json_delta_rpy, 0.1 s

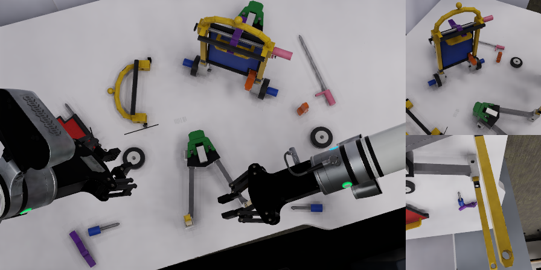R 240 -14 231, -2 92 -40, -99 3 11, 19. L 334 126 295, 19 -57 -80, -89 -44 10, 23. Camera 163 50 978, 25 -7 -97, -27 -96 0

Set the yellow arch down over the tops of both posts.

{"right": {"position": {"x": 0.0, "y": -0.9, "z": -1.6}, "rotation": {"roll": -0.2, "pitch": 0.0, "yaw": -0.1}}, "left": {"position": {"x": 10.0, "y": -0.9, "z": -8.0}, "rotation": {"roll": 5.4, "pitch": -7.5, "yaw": -5.3}, "grip": 0.36}}
